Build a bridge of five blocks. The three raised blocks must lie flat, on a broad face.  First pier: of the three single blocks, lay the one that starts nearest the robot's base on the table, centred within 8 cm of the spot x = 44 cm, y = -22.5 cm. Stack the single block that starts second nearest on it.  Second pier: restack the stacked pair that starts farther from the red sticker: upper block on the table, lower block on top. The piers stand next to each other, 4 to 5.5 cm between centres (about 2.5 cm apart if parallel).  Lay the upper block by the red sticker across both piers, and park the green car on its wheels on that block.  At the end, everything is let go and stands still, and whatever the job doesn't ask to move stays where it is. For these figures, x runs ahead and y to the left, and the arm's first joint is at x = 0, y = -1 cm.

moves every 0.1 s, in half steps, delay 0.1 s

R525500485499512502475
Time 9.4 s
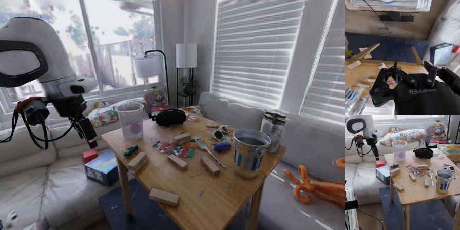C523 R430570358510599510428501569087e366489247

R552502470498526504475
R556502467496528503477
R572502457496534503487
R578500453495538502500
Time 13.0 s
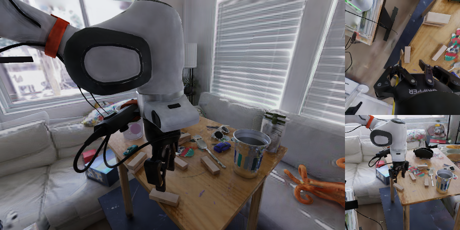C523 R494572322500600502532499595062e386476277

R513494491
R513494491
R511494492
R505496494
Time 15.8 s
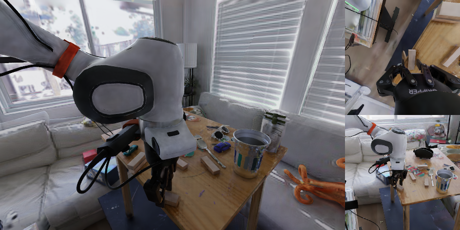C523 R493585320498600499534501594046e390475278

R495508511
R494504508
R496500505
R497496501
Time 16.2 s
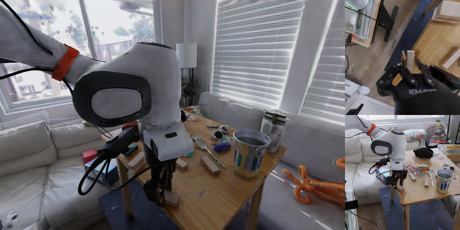C523 R492586321499600500533500594046e390475278

R498496499
R498496499
R498496499
hold
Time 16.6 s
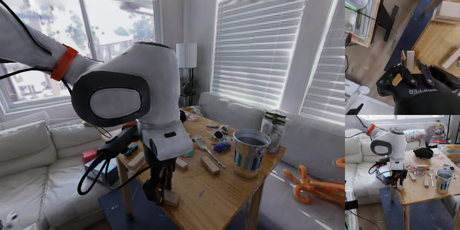C523 R492586321500600500533500594046e389476278

R498500499500500500460
R498500499500500500460
R498500499500500500460
R500500500500500500466
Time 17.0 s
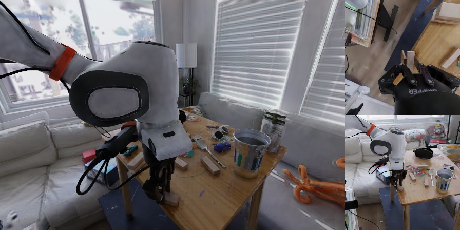C523 R492586321500600500533500594024e389476278

R500500500500500500476
R500500500500500500478
R500500500500500500478
R500500500500500500478
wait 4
R500478500
R500456500
R515444510499484502490
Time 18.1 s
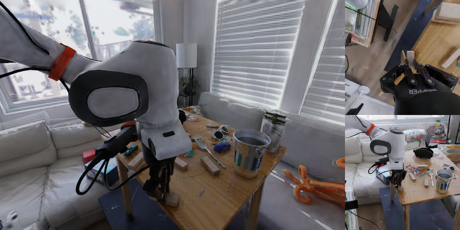C523 R492584321501600500533499594023e388476278

R530440517499468502490
R547452527498454504490
R560470531497448505490
R570488534497444505490
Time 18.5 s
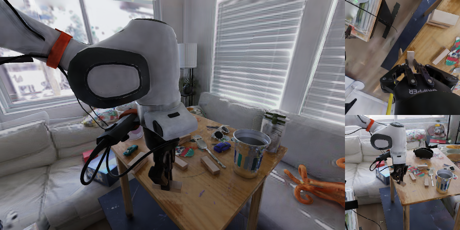C523 R497576325503600502515498599023e390476278

R579502534497442507490
R584512534495442506490
R582516533495444506490
R567514523495456506490
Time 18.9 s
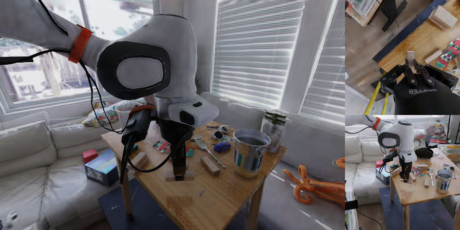C523 R506576331502600502490498599023e399475281

R558522517496460505490
R548526512496464503490
R542528509496466503490
R539524508497470501490
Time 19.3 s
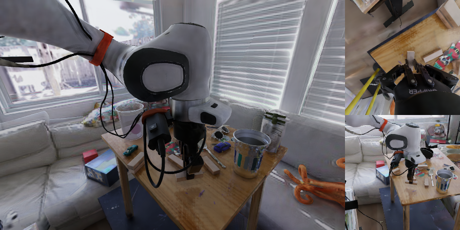C523 R510579333500600501476499597023e405476284

R533524505497478501490
R528522502497484501490
R524522501497488501490
R521522499498492499490
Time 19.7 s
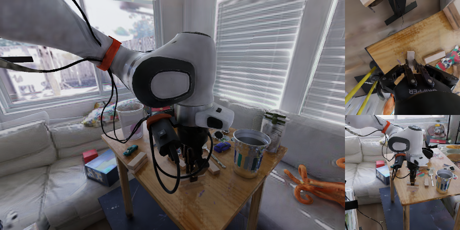C523 R511582334499600501470499595023e409476285

R521522497498492499490
R520520496498492499490
R516516494498492499490
R513512495498494499490
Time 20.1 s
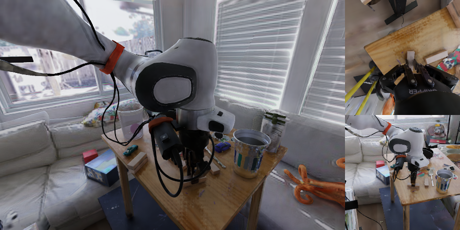C523 R512584334500600501470499595023e410476286

R513508495498494499490
R513508495498494499490
R512506494498494499490
R512506494496494500490
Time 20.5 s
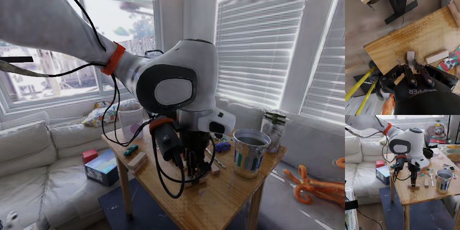C523 R513585334500600501468499595023e411476286

R509504495
R507502499
R506498501
R504498502
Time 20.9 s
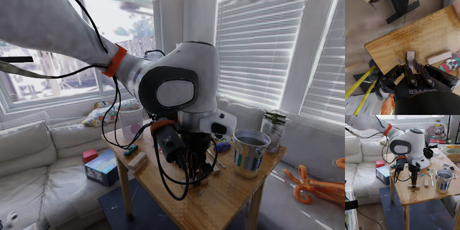C523 R513586333500600500467500594023e411476286

hold
hold
hold
hold
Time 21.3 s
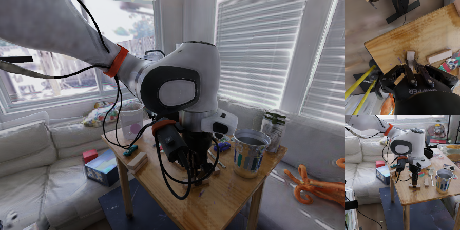C523 R514586334500600500467500594023e412477287

R496500498
R496500498
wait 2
R498498499500500500524
R498500499500500500524
R498500499500500500524
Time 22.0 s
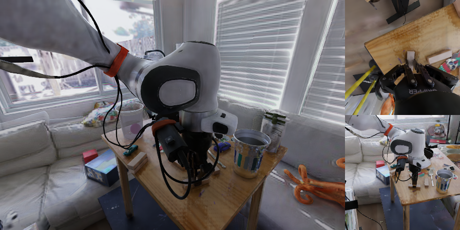C523 R514586333500600499467500594035e412477287

R500498500500500500516
R500498500500500500507
hold
hold
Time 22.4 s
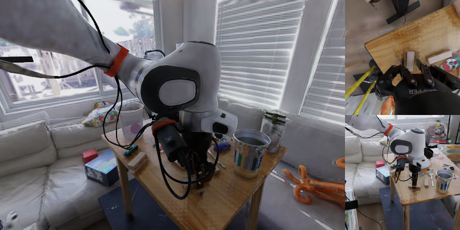C523 R514585333500600499467500594047e412477287

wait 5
R498478499
R498456499
R496448505501516498500
R494448508501530498500
R485460517501544498500
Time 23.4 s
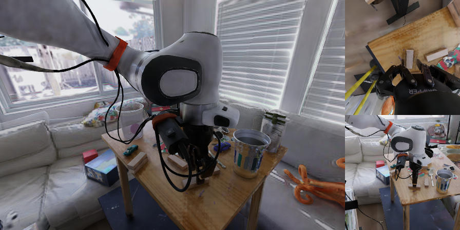C523 R514580333500600499471500596047e411476286

R481470526501550498500
R476480535500554500500
R473486538500556500500
R473490538502556501500
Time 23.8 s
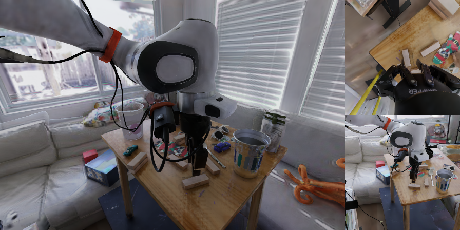C523 R512576338500600499498501600047e409476286

R473492538502556501500
R473494538503556499500
R472496540503556499500
R471496542502556501500
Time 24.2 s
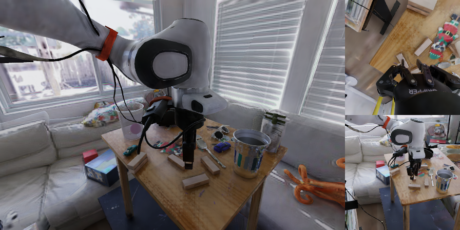C523 R509575343500600499524501597047e408476286

R469498541502556501500
R469498541502556501500
R471498542502556501500
R472498540502554501500
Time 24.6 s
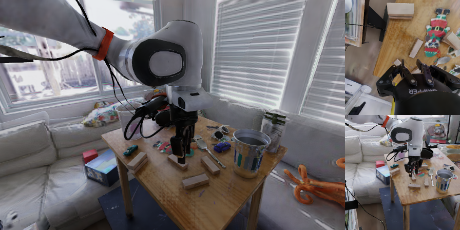C523 R506575348500600499548501587047e407476287

R474498536504548502500
R476498531504542502500
R482500523504530502500
R482500523504528502500
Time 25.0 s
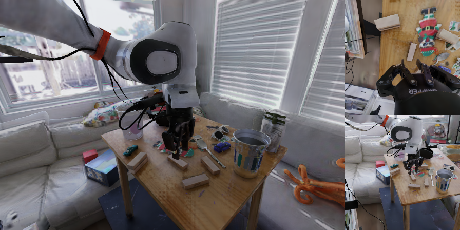C523 R504575351501600499562501578047e407476288

R482500524504528502500
R481500526504530502500
R480500528504530502500
R482500524504524502500
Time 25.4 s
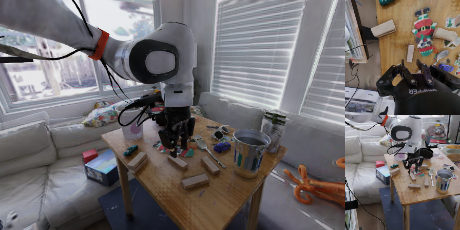C523 R503575353501600498572500570047e407476288

R484500519504516502500
R489500514504510502500
R490500511504508502500
R490500511504508502500
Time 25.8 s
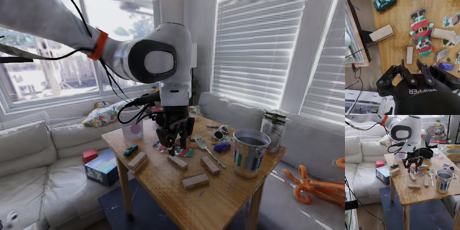C523 R502575354501600498574500568047e407476288

R490500511504508502500
R491500509504506502500
R493500505
R496500503
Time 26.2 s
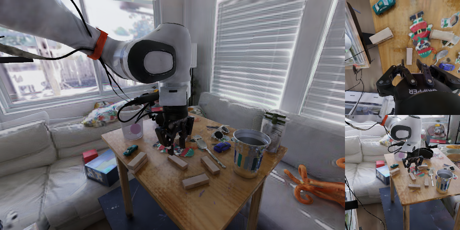C523 R501575355500600499575500566047e407476288

hold
hold
hold
hold
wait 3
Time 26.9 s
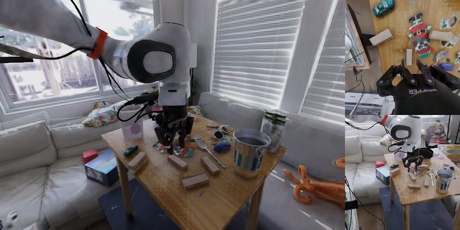C523 R501575356500600500576500565047e406476288

hold
hold
hold
R503518499500496500500
R504532500500494500500
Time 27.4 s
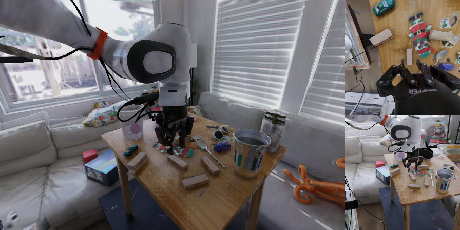C523 R501576355500600500576500565047e407476288

R507542503500492500500
R511538505500492500500
R513536506500492500500
R513532506501492498500
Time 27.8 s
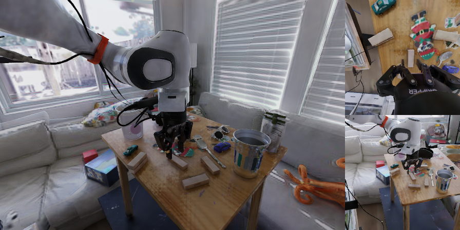C523 R500580355499600499575501566047e407476289

R513530504501492498500
R513530504501492498500
R513528504501494498500
R513528504501494498500
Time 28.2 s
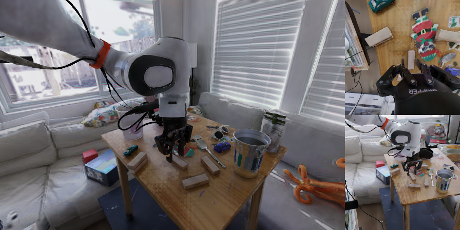C523 R500583355499600500575501566047e408476289

R513526504501494498500
R513522504501494498500
R512516503501494498500
R512512503500494500500
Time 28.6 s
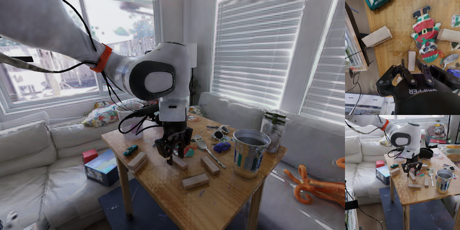C523 R500585355499600500575500566047e409476290

R512508503500494500500
R513508504501494498500
R513508504501494498500
R512508503
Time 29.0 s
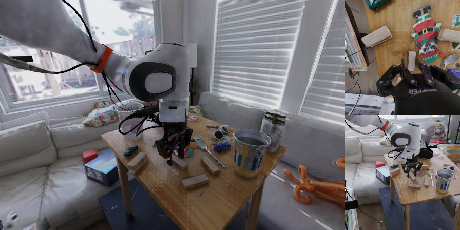C523 R501586355500600500574500567047e410477290

R510506503
R506502501
R506498501
R504496500
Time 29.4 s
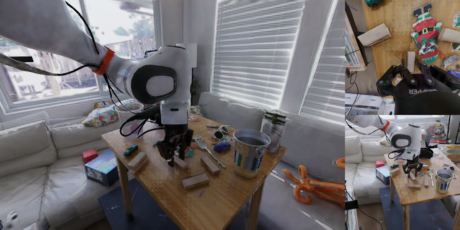C523 R501587356500600501573500568047e410477290

R504496500
R503498499
hold
hold
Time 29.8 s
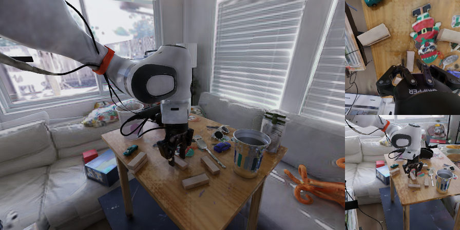C523 R502586356500600501573499568047e410477290

R501500498497500501460
R501500498497500501460
R500500500499500502460
R498500499499500502466
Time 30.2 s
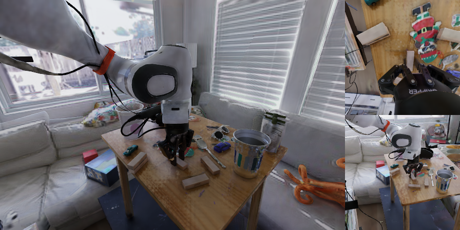C523 R502586356500600501573499568024e411477290

R496498498499500502475
R496498500499500502477
R496498500499500502477
R496500500500500500477
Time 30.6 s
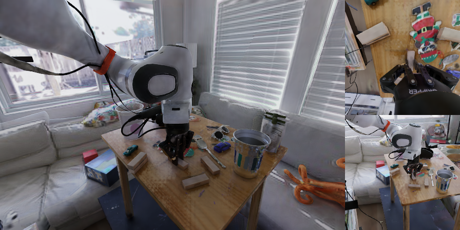C523 R502586355500600500573500568023e411477290

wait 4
R497478501
R497456501
R501444494500484500490
R503438488500468500490
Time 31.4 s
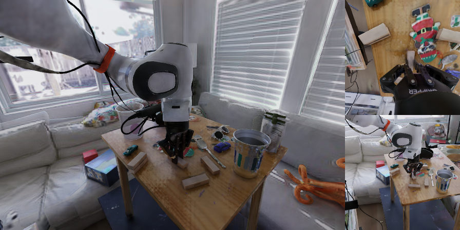C523 R502583356500600500572500569023e410477290

R510448476500454500490
R513460469500448500490
R516472461500446500490
R518480458500444500490
